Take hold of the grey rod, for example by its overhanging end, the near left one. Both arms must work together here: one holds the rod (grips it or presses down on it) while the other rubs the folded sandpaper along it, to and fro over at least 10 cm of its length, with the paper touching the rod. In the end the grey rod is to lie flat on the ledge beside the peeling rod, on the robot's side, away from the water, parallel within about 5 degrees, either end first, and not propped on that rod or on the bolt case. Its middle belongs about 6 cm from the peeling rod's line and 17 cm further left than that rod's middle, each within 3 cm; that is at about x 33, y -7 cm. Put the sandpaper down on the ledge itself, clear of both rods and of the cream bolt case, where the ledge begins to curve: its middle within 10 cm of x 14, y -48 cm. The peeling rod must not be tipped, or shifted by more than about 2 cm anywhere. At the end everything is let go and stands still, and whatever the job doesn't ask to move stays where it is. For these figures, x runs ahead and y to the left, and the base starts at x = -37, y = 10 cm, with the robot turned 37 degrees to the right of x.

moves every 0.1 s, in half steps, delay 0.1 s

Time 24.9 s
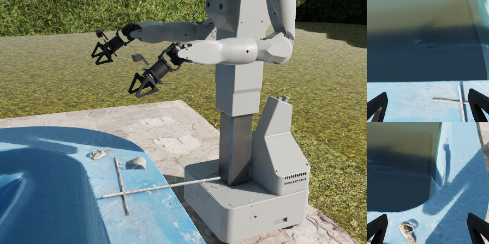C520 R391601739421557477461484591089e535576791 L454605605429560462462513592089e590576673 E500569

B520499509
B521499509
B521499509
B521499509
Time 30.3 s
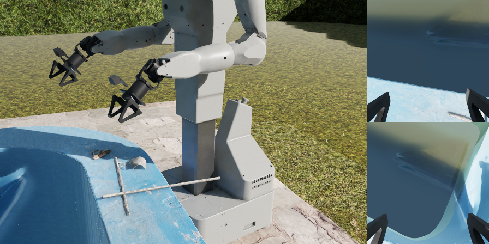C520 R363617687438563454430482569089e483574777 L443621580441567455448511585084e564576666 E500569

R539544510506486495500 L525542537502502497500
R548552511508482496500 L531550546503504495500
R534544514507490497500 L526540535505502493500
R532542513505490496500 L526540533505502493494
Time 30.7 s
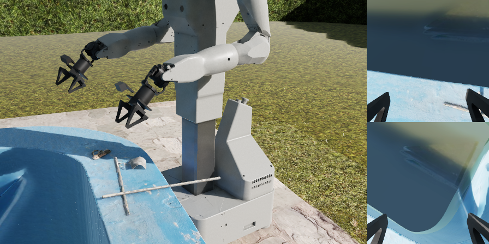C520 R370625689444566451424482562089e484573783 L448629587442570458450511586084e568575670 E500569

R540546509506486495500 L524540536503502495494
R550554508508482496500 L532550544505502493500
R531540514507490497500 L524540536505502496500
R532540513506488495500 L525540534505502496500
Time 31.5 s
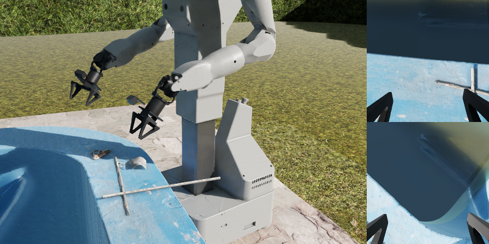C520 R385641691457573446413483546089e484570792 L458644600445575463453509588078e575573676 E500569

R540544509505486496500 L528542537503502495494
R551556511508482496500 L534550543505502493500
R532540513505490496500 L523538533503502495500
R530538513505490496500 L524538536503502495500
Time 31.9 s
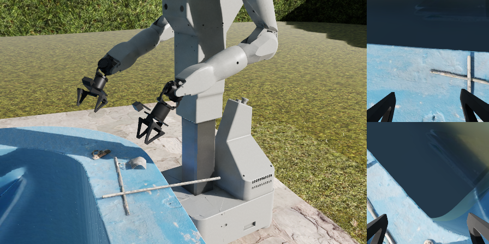C520 R393649692464576445408484537089e483569794 L463652607447578466455508589072e578572679 E500569

R539544510505486496500 L527542538503502495500
R546554510508482496500 L531550546505502493500
R530536509505490496500 L525538534505502496500
R528534509505490496500 L525538534505502496494
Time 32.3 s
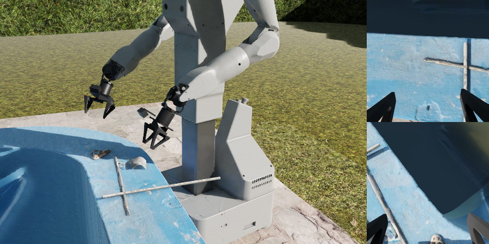C520 R401658693472579445405486528089e483569796 L468660614449580469456507590072e580571682 E500569

R536542508505486496500 L527542538503502495494
R545550509507482497500 L530550545505502493500
R529536511505490496500 L522536535503502495500
R528534509505490496500 L524536536503502495500
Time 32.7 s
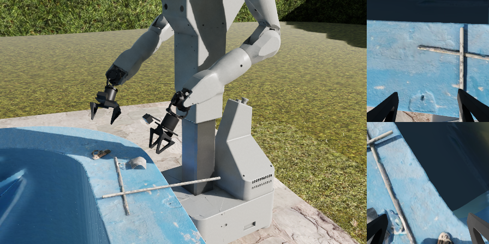C520 R409665694479581445403487518089e481568797 L472668621452583472458506590065e581570684 E500569

R535542510505486496500 L528540537503502495500
R545552509508482496500 L534550543505502493500
R530536509505488496500 L522536535503502495500
R527532507504490498500 L522536535503502495494
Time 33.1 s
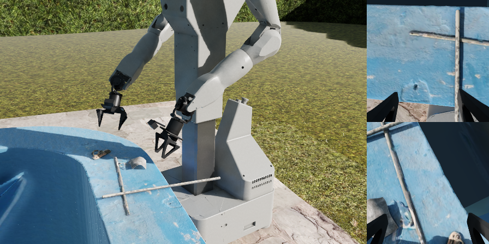C520 R417673696487583447401490508089e480569796 L478675627454585475459505591065e582570686 E500569

R531540507504486498500 L525542537503502495494
R539552510508484496500 L530550545506502495500
R529534508505490496500 L522534532
R525532505504490498500 L522534532503502495500
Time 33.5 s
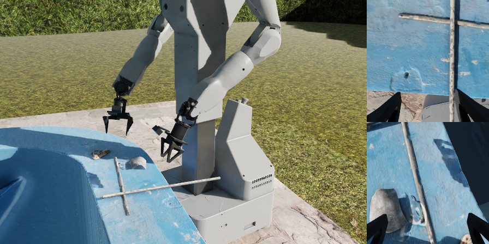C520 R424682698493586449400492499089e479569795 L482683634457587478460504592059e582569687 E500569

R535542505505486496500 L525540537503502495500
R545552505506482495500 L529552549506502495500
R531532504505490496500 L519532533
R529532503504490498500 L519532533502502497494
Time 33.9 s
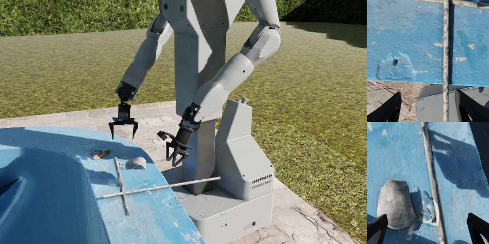C520 R431689699500587452401494490089e478570792 L488691641459589481461502592059e581569688 E500569

R537542506505486496500 L524540536503502495494
R538548505506484495500 L529548542505502493500
R530532502503490495500 L519532533
R523524499502492497500 L513526526502502497500
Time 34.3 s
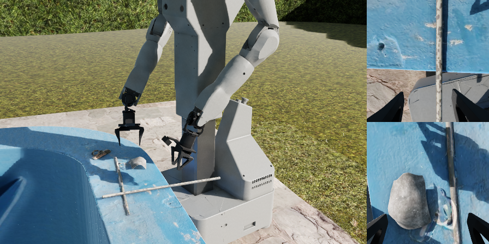C520 R438697700507589455402497481089e477571789 L493698648462591484462501593053e580569689 E500569

R522526500503492500500 L514524522
R516524501503492500500 L508522520501502498500e497502491
R520520499502492497500 L509520518e500502490
R514516500501494498500 L507516515503502500500
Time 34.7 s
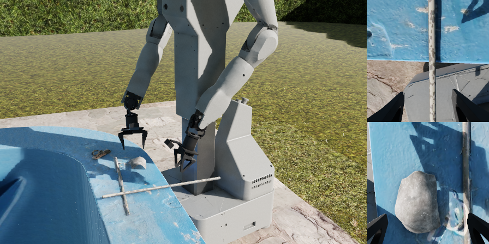C520 R442701701510589456403499475089e477572786 L494702654462591486464500593053e580570689 E500569

R507512500 L510512502
R508510499501496498500 L509510501
R512512501 L507510505501500498500
R508510499501496498500 L504510508
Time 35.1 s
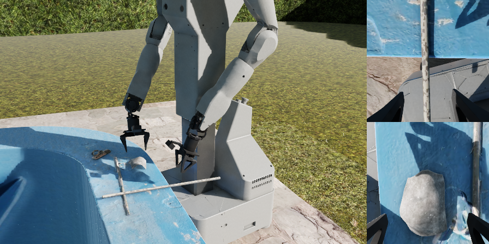C520 R444703701512590458404500473089e477572785 L496705655463592486465500594053e579570689 E500569

R508510499 L504510508
R506506499 L502506504
R504502498
hold
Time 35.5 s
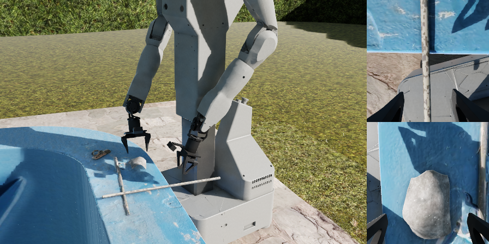C520 R445704701513590458404501472089e477573783 L497706655463592486465500594053e578570688 E500569

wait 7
R503512485502504501500 L500516500501498498491
R506524470502510501500 L501532498501498498491
R506538467500508500500 L498544496500496500486
R505542475 L496546492498496499491
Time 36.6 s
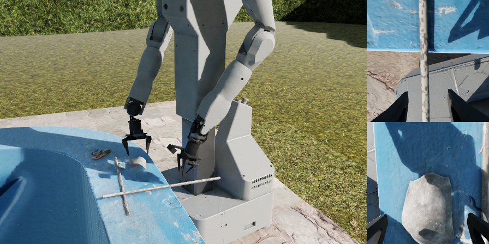C520 R447709698511590458403501475089e477574777 L497711655463592486464499593040e574572687 E500569

R496540488 L497542493500496497495
R492528497 L493528495
R493520500 L496522495
R496514499 L500522497
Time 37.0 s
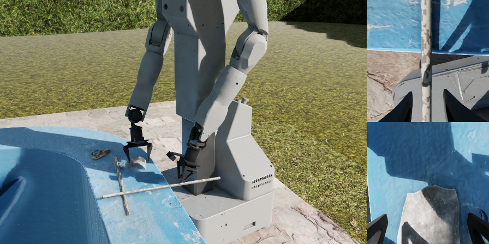C520 R447715696511590458403501476089e476576768 L497718654465592485462500593034e567574685 E500569

R497514500 L504522498
R500510497 L501518498e485506480
R501510496 L498514499e487504481
R498510496 L498514496
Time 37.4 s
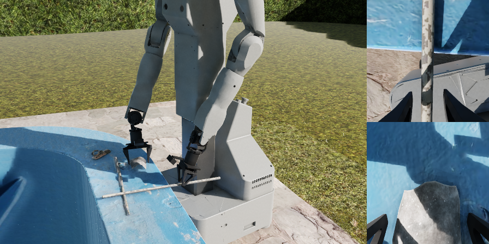C520 R447718697511590458403501476089e476576765 L496721656464592486461499592034e563575682 E500569

R497510500 L503516492
R497508498 L502512494
R498504499 L501506496
hold
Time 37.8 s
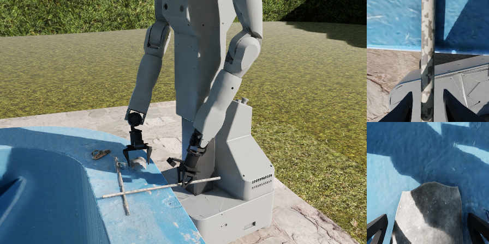C520 R447719697511590458403501476089e475576762 L497724654465592485461500592034e560575680 E500569

hold
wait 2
R496502502499504502500
R496502502
R499504502
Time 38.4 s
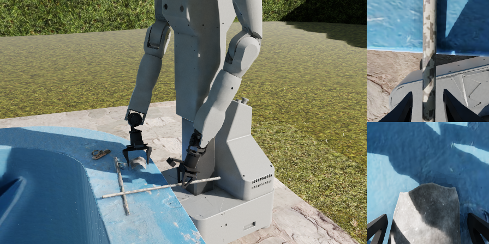C520 R446719696510590458403500476089e475576762 L497724654465592485461500592034e560575680 E500569

R500506503
R500508500
R497504498
R496504495
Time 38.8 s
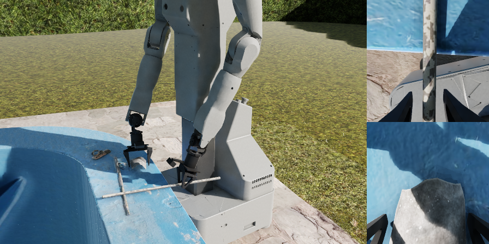C520 R447721697510590458403500477089e475576760 L497724654465592485461500592034e560575680 E500569

R498504496
R498506499
R497506498
R500500500
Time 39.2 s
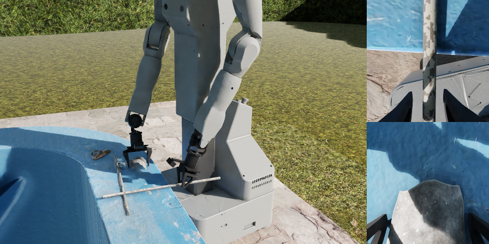C520 R446721697512589457403501476089e474576758 L497724654465592485461500592034e560575680 E500569

R500500500500500500500
R498502506
hold
R505500503
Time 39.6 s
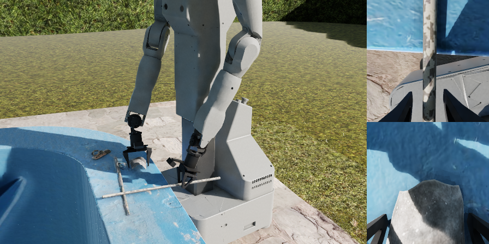C520 R446721697511590457403501476089e474576758 L497724654465592485461500592034e560575680 E500569

R511500505
R513500506
R511502508
R506502509
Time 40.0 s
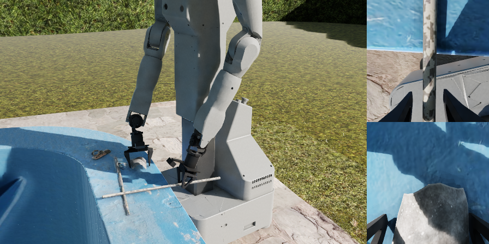C520 R449721697512589457403501476089e475576759 L497724654465592485461500592034e560575680 E500569

R499500504500500500473 L500500500500500500466
R498500503500500500473 L500500500500500500466
R499500504500500500486 L500500500500500500481
R499500504502500501492 L501500498500500500488
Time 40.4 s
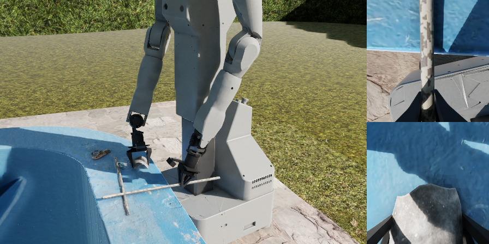C520 R448721697512589457403501476071e475576759 L497724654465592486462500592013e560575680 E500569

R500500503502500501492 L500500500500500500488
R502502501500500500492 L500500500500500500488
hold
hold
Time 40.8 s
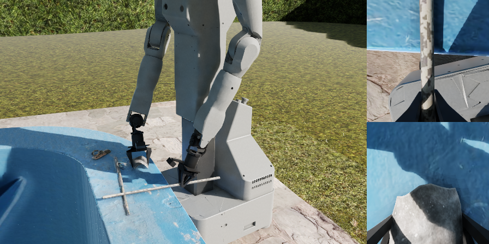C520 R448721698511590457403501476071e476576761 L497724654465592486462500592013e560575680 E500569

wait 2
R500488500500500500504 L500494500
R499476502 L500490500
R500450503 L500478500
R504436512 L499470502
R502442514 L497470498
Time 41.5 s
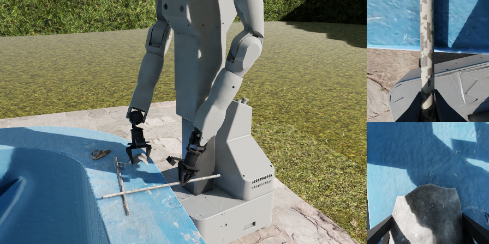C520 R448713696511590457403500475071e477575770 L497721655466593486462500592013e564574682 E500569

R502442514 L498462496
R501432508 L495450497
R503450492 L488462486498508503490
R503484495 L487484481499516502490
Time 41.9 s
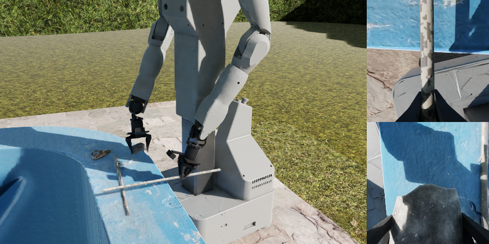C520 R448701696511589456403500475071e480573782 L497713655466593486462500593013e571573683 E500569

R500504493500502497500 L476492461498528499490
R500500478 L462490447496536499490
R498498472496500499500 L452486435494538501490
R497496469494500498500 L454486434494538501490
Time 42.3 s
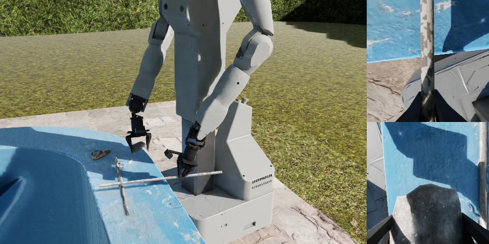C520 R448701695511589456403500476071e480573783 L494713650466594494485501599013e572574674 E500569

R498498474 L459488437496538499490
R499500477497500498500 L462490442497540498490
R500500476496500499500 L461490444498538499490
R498498474 L459488440497538500490
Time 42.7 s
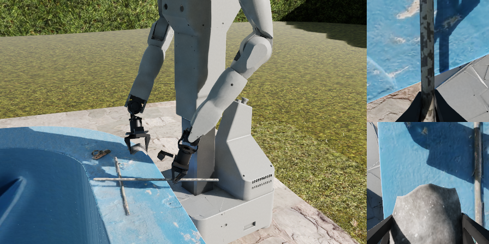C520 R448701691512588454403500476071e479574779 L488712641468595503513501599013e569575661 E500569

R499498473496500499500 L455488439496538502490
R499498473494500498500 L456488440496538499490
R499498473 L455488442496538499490
R498498474497502498500 L454486444497538500490
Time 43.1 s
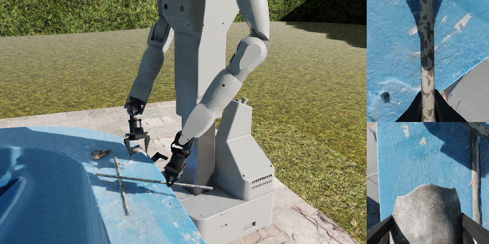C520 R448701686512587452403500475071e479575776 L483712632471595510539502592013e562574649 E500569

R499498473 L454486444499538502490
R499498473496500499500 L455486442498538499490
R499498473494500498500 L456486440497538498490
R498500474 L452484442497538500490
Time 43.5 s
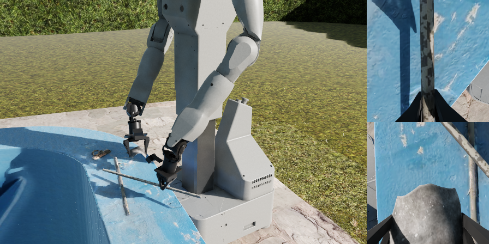C520 R448701682513585450403500476071e479575773 L477711623478596516563502577013e552573639 E500569

R498500474497500498500 L450484446499538502490
R499498473 L454486446498538499490
R499496473496500499500 L454486446498538499490
R499498473494500498500 L451486451498538499490
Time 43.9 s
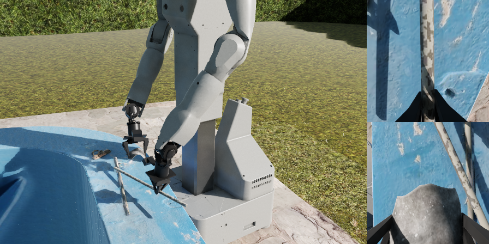C520 R447701677513584448403500476071e478576770 L473710613485597520582501557013e539570632 E500569

R501500474 L445484457500536500490
R500500476496502499500 L444484458500538500490
R498496472 L451490466498530499490
R501498481 L457490475497520500490
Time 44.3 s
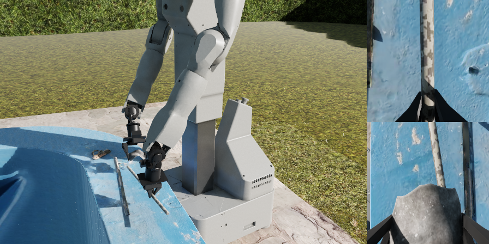C520 R447701673514583446403500476071e478576766 L467709604493597522594499534013e522567630 E500569

R498498482497500498500 L459490479497524498490
R498522489 L468496490497518498490e467502502
R501546496 L476504496496506499490e485508504
R497550498 L491508496496498499490e488504506
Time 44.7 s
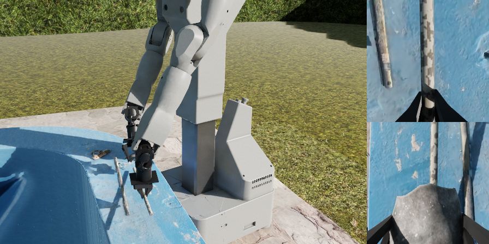C520 R447705672514582445403501476071e477577763 L460707602495598520597500524013e509565633 E500569

R500536490 L500506497
R500528490 L498504499
R498522489
R499520494 L494500501
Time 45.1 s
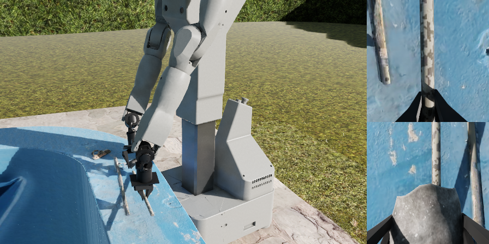C520 R447711672515582444403501476071e475578755 L462708601496598519597499525013e509565633 E500569

R500518497 L496500502
R498516496 L496500499
R499516494 L494500501
R499516492
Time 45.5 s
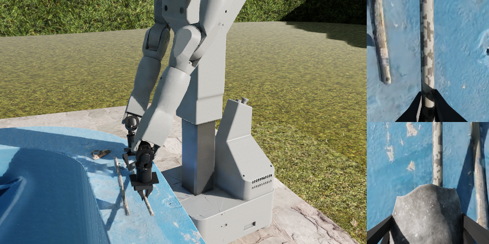C520 R447714672515582445403501476071e474578750 L462708601496598519597499525013e508565633 E500569

R499512492
R500506493 L500504503
R499502494 L500504503
L500504503
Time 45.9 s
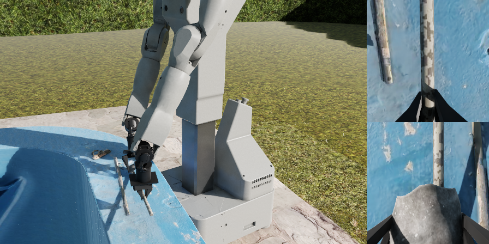C520 R447715671515582445403501476071e473577746 L462708601496598519597499524013e508565633 E500569

hold
L502504501
hold
hold
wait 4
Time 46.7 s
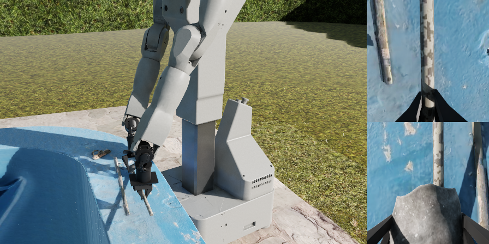C520 R447715671515582444403501476071e473577746 L462708601496598519597499524013e508565633 E500569

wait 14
R506500487
R513500475
R517496451
R518492432
R517488419
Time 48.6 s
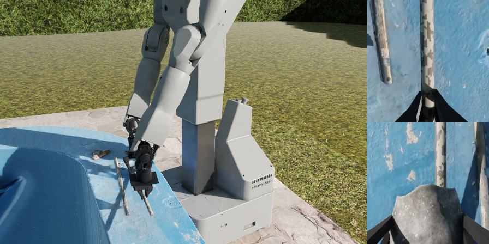C520 R450714665515582445403501476071e474577741 L462708601496598519597499525013e508565633 E500569

R517488417
R512496440
R513498443
R516496435
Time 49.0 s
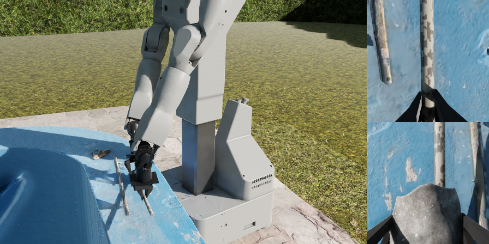C520 R453713652515582444403501476071e474574730 L462708601496598519597499525013e508565633 E500569

R512494448
R512482440e505496475 L497502505
R517478434e510498482 L494502515
R517478437 L490504522
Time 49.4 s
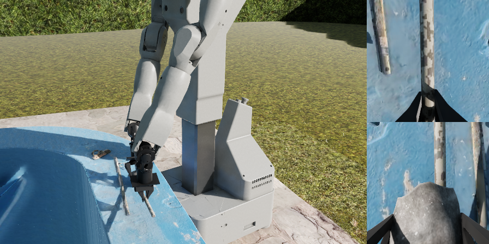C520 R455712645514583446403501476071e473571720 L463708598497598517597499525013e508565633 E500569

R512482440 L491504516
R500492476 L496502502
R493502510e505518535 L506502485
R488516555 L506502480e511504488
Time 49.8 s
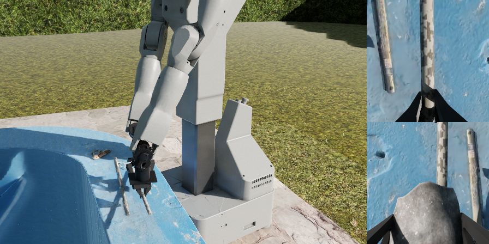C520 R456706633514580441403499475071e474571718 L460708604496598520597499524013e507565635 E500569

R487536593507500500500 L507502483e515504486
R486538600 L505502486e510504490
R485530585 L499500492e504502491
R491518548 L494500491
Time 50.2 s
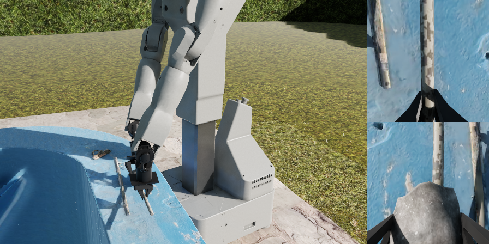C520 R453713652514582445403500475071e473574729 L462709603496598520597499524013e508565634 E500569

R490518546 L495498489e499500492
R487518557 L497500493
R491516552 L502504497
R486520569 L504506505
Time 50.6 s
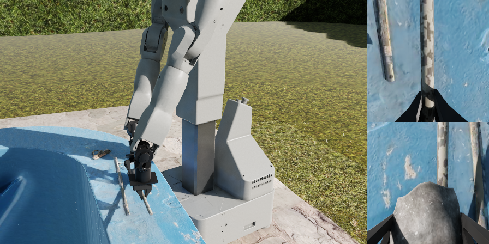C520 R451714658514581444403499475071e473575735 L461708600496598518597499525013e507565634 E500569

R489518568 L503506507
R491516559 L502504501
R491516552 L503504500e506502492
R497510518 L502504497e507502490
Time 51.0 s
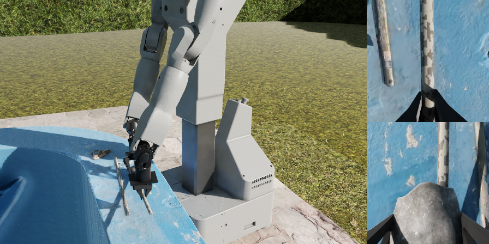C520 R449716667514581444403499474071e472576740 L461708602496598519597499524013e508565634 E500569

R504506491 L501502496
R511500464 L503502492
R518496447 L502504497
R520490433 L500504503
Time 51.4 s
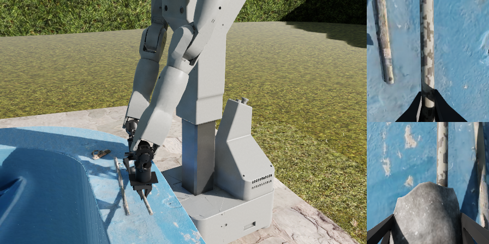C520 R449716664514582445403500475071e472576738 L462708599496598518597500525013e508565634 E500569

R523482421 L499504512
R519482438 L492504521
R521478432 L484506530505504503490e500502497
R526474413493500500500 L483506535505504503490e503502495
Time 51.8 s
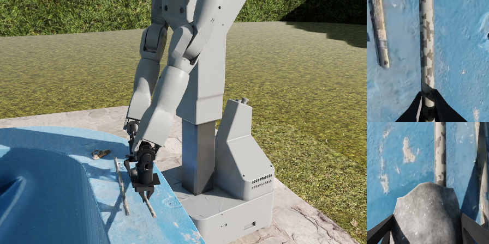C520 R450716659513585449403501476071e473575733 L463707595497599515597499525013e508565633 E500569

R526470413491498499500 L486506534508502503490
R531460400490498498500 L483506539508502503490e496502499
R529458398490498498500 L480504542509504504490e492502504
R517474427 L496506517
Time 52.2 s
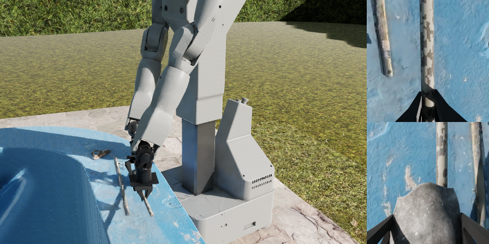C520 R455710644514583445403500476071e474574728 L460708602496598520597500523013e509565633 E500569

R509490452 L510506492
R501504488 L513504475
R492512521 L513502468
R487520550 L508500479
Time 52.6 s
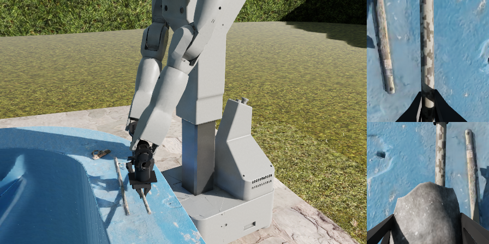C520 R456707637514581444403500475071e474573724 L461708602496598519597500524013e508565634 E500569

R487528571 Le492502504
R486530580 L492504511
R486526583 L490504515
R491518555 L498504506
